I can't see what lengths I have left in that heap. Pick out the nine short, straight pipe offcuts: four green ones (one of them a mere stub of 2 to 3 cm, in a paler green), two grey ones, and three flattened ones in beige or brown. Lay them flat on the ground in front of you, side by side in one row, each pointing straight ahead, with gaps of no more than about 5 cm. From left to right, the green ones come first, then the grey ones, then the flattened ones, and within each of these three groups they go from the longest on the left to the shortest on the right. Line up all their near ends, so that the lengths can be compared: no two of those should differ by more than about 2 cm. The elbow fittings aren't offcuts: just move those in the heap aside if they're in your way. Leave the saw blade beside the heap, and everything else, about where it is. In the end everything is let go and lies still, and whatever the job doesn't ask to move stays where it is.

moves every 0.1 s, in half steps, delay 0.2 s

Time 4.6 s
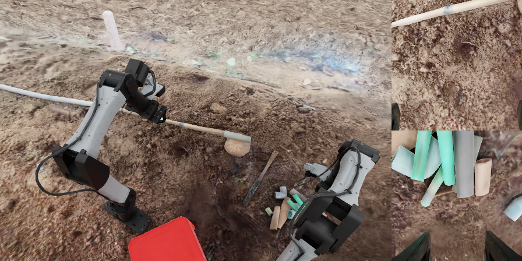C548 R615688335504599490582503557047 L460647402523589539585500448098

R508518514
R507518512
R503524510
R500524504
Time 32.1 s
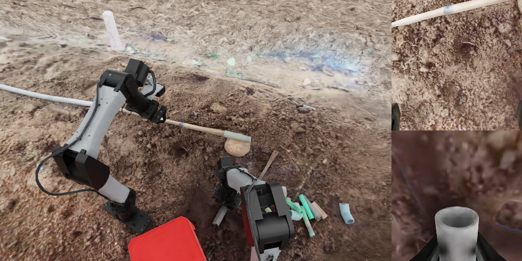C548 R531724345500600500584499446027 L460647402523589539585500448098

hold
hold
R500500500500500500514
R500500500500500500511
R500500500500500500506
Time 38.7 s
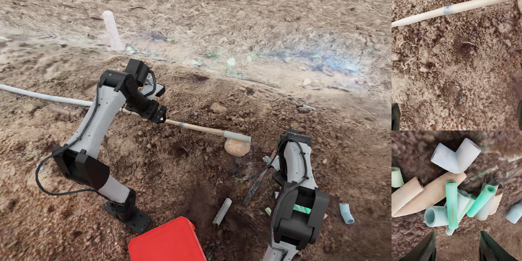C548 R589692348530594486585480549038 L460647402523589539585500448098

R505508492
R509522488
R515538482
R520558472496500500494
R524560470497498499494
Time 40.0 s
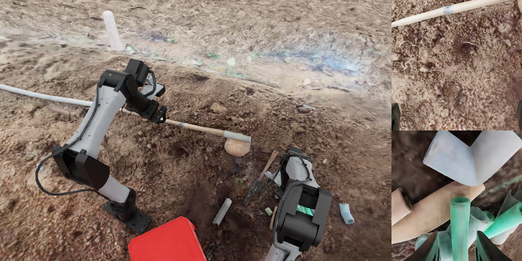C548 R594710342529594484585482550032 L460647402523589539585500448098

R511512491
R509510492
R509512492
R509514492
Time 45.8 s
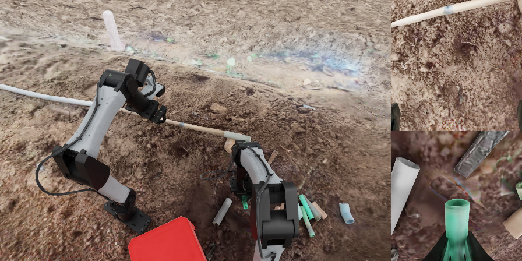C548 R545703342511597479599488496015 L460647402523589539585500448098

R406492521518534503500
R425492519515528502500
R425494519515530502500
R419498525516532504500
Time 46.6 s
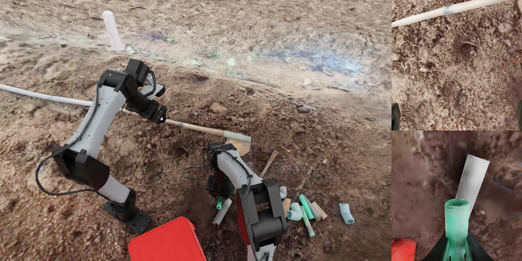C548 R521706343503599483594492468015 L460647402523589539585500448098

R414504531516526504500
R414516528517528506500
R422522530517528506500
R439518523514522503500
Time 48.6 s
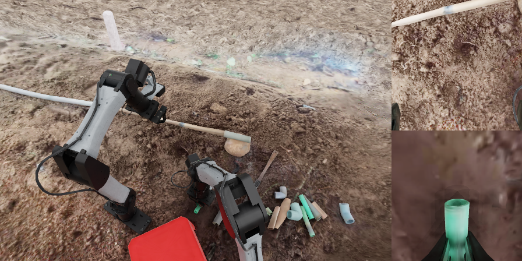C548 R505723346497599490584497447015 L460647402523589539585500448098

R482496509507498500500
R482496509507498500500
R483496510507498500500
R483496510507498500500
R486496508
R489496509
R489496509
R492496507
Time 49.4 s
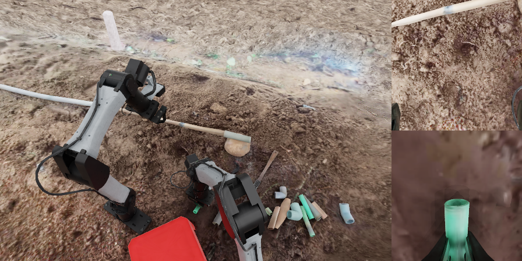C548 R504724346497600491585498447015 L460647402523589539585500448098

R493496509
R495496508
R495496508
R495496508
R495496508
R495496508
R494496506
R495496508
R497496507
R497496507
R497496507
R497496507
R497496507
R497496507
R499496505
R499496505
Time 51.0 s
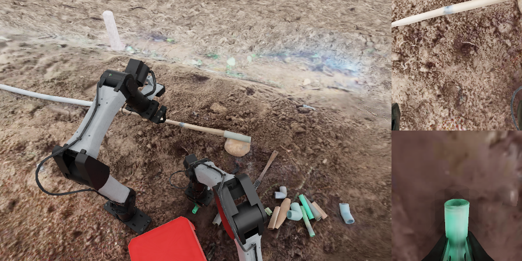C548 R503724346497600492585499447015 L460647402523589539585500448098

R500496507
R500496507
R500502507
R500508507
R500508504
R503512501
R503516498
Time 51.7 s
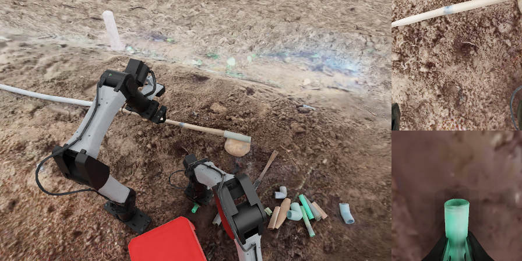C548 R502724347496600493585500447015 L460647402523589539585500448098

R505516497
R508520493
R507522491
R507518491
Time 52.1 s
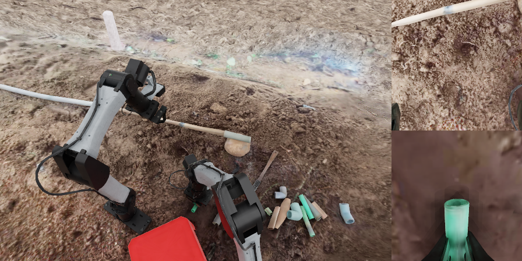C548 R502725348496600494585501447015 L460647402523589539585500448098

R507522491
R500500500500500500500
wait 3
R500500500500500500514
R500500500500500500511
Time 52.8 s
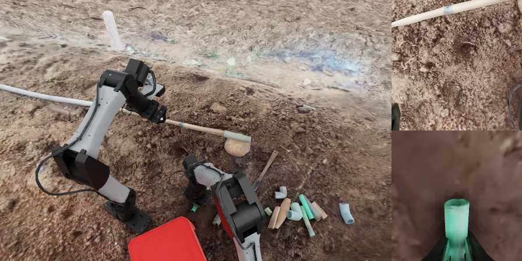C548 R502726348496600495585501447015 L460647402523589539585500448098

R500500500500500500505
hold
hold
hold
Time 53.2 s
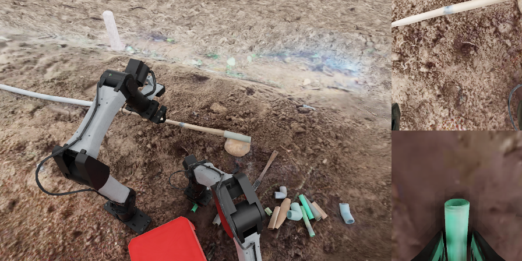C548 R502726348496600495585501447025 L460647402523589539585500448098

R494470513
R488438526
R493406527504496502500
R502392522507494503500
R532406502507490503500
R553410503513488506500
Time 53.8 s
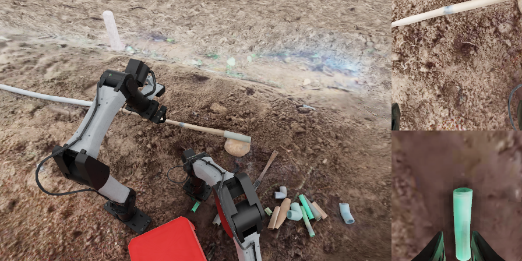C548 R502718349498600491585497447025 L460647402523589539585500448098

R570418500513486506500
R560444492507488503500
R564466483503486501500
R573474475502482499500
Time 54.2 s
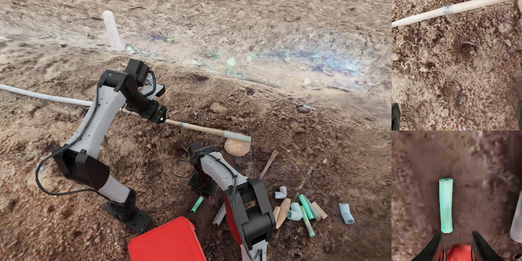C548 R509706349496600494587501451025 L460647402523589539585500448098

R590468472503482501500
R569466482504486500500
R569468482506484499500
R576472478504482500500
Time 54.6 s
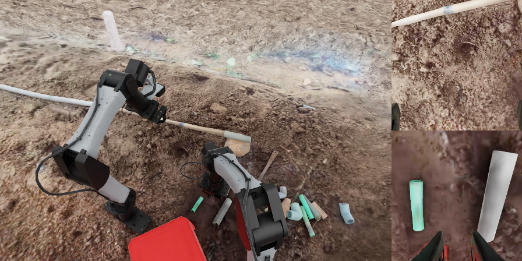C548 R520704345496600493590501456025 L460647402523589539585500448098

R591472473503480498500
R570472481504484500500
R568472481504480500504
R573472478502478499500
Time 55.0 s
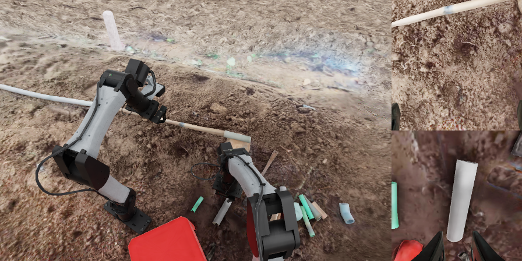C548 R529702343496600494592501460025 L460647402523589539585500448098

R590468474502478499500
R566472482504482500500
R565472480504480500500
R572472476502478499500
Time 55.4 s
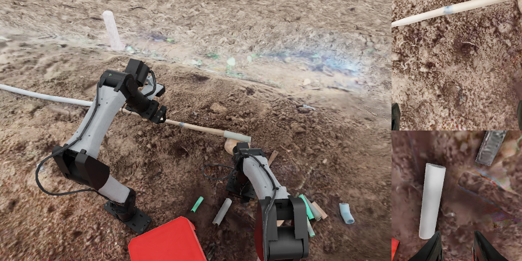C548 R541700341496600493594501467028 L460647402523589539585500448098

R588470471502478499500
R565474480503480498500
R563470481506478499500
R571468479506478499500
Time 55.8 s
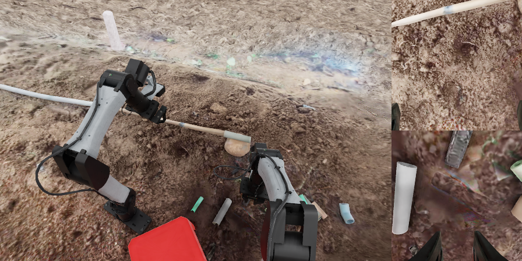C548 R553698338497600492596501474028 L460647402523589539585500448098

R586462477506478499500
R565466484506480499500
R565462492508478498500
R572458492510478497500
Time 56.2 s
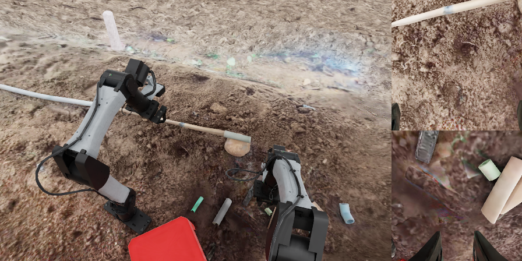C548 R564696334496599491598502481028 L460647402523589539585500448098

R589456489510478497500
R567464491507482496500
R567468491505480497506
R572470487503480498506
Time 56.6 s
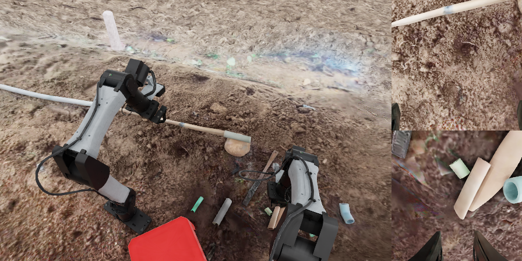C548 R574693332497600493599502487028 L460647402523589539585500448098

R589470484503480498500
R565478487502484499500
R563482488502482499500
R571482486502482499500
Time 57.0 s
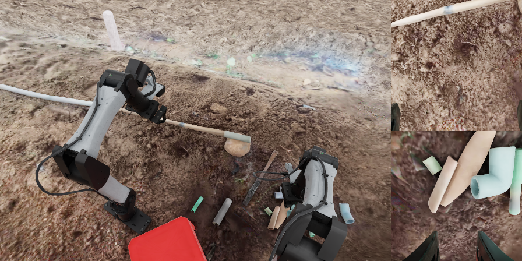C548 R586689330498600494600501494034 L460647402523589539585500448098

R577482484502484499500
R579490481502484499500
R574496484502484499500
R561498485502488499500
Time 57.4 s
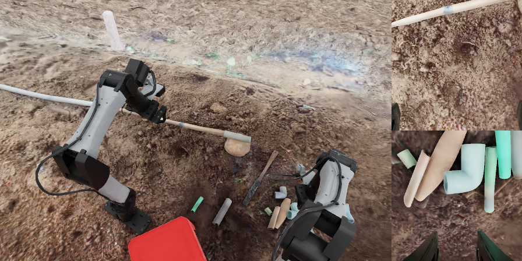C548 R595689328499600494600501498034 L460647402523589539585500448098

R549506489502490499500
R539510491503492498500
R538514494503494498500
R528510493
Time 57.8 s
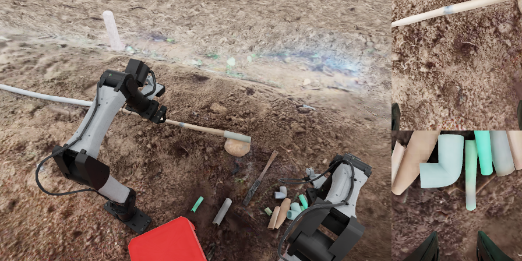C548 R603691326498600493600502503034 L460647402523589539585500448098

R518514491
R512514493
R510518489
R505522485
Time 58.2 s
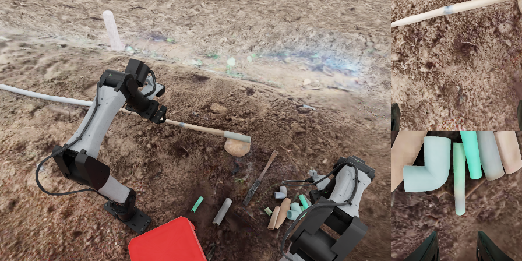C548 R607693326500600495600500505034 L460647402523589539585500448098

R505518485
R503518486
R503520486
R503518486
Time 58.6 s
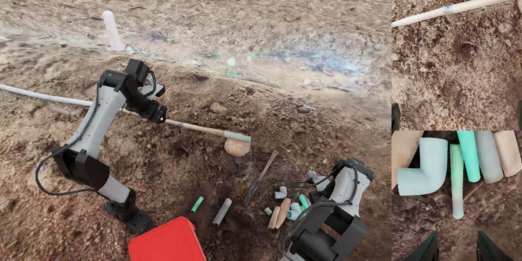C548 R608695326500600495600500505034 L460647402523589539585500448098

R503512486
R503506486
R504506488
R504506488
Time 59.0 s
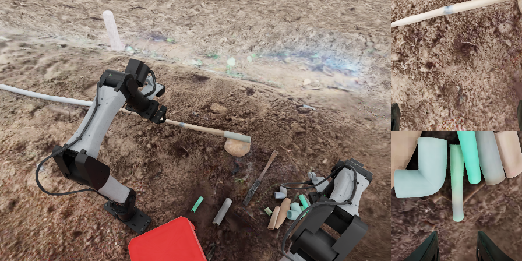C548 R608696326500600495600500505034 L460647402523589539585500448098

R504506488
R504506488
R503506489
R501506490
R500504496
R500502496
hold
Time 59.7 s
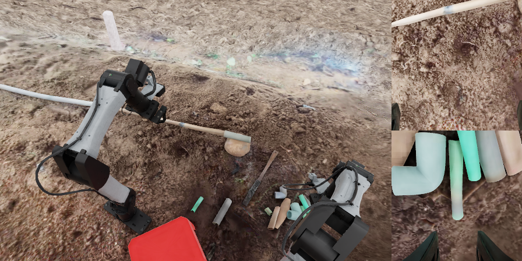C548 R608697325499600495600501505034 L460647402523589539585500448098

R501502497
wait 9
R499518498
R500538496503500501500
R498560492504500502500
R495568491505498501500
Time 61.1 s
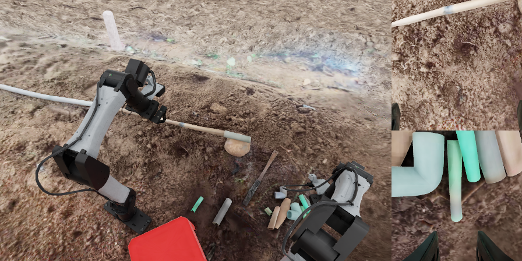C548 R609700325500600495600500505034 L460647402523589539585500448098

R492552495
R489544497503498505500
R494538501
R494538501
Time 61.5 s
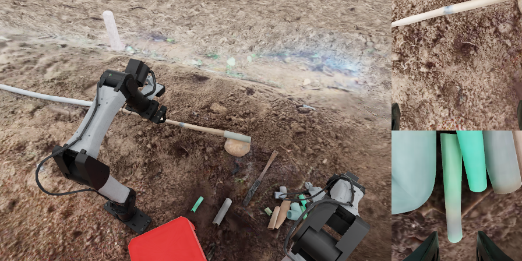C548 R609710323501600496600499505034 L460647402523589539585500448098

R493526500
R492520502
R496516505
R496518505
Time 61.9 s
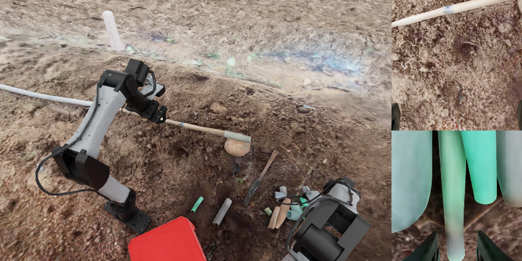C548 R609716322500600497600500505034 L460647402523589539585500448098

R495518503
R495514503
R495512503
R496514505
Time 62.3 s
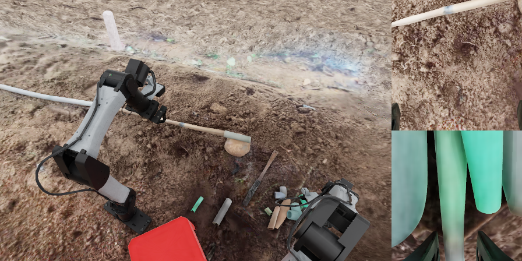C548 R609719322500600497600500506034 L460647402523589539585500448098

R496510505
R493508504
R493508504
R493508504
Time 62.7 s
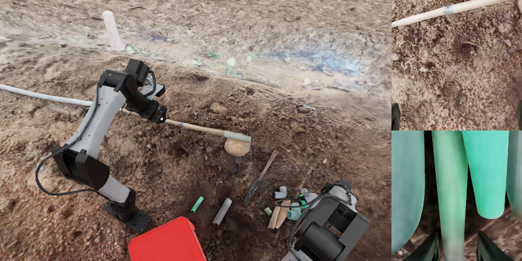C548 R609720322500600497600500506034 L460647402523589539585500448098

R493508504
R493508504
R493508504
R493508504
R493506504
R493508504502500503494
R493508504502500503494
R495508503502500503488
R498506504501500502488
R500506504503500501488
R502506503502500499489
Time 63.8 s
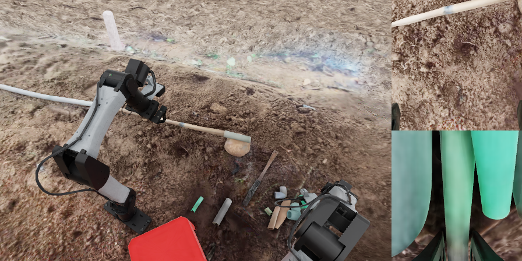C548 R608720322498600497600502506019 L460647402523589539585500448098

R499506503500500500491
R499506503500502500491
R499506503500502500494
R499506503500502500494
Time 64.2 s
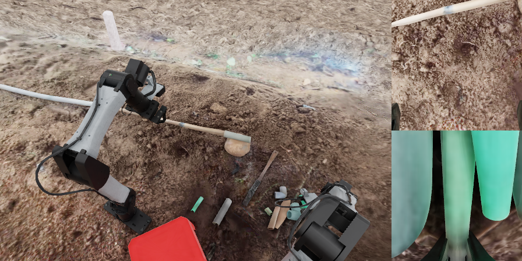C548 R608720323499600497600501506016 L460647402523589539585500448098

R510478513500502500504
R521452523
R523418523
R524392525508500493500
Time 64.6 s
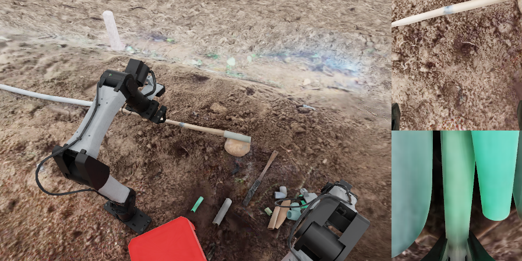C548 R608719322496600495600504506016 L460647402523589539585500448098

R496382521508504493500
R473370521508508490500
R452392529511512487500
R436420541512512486500
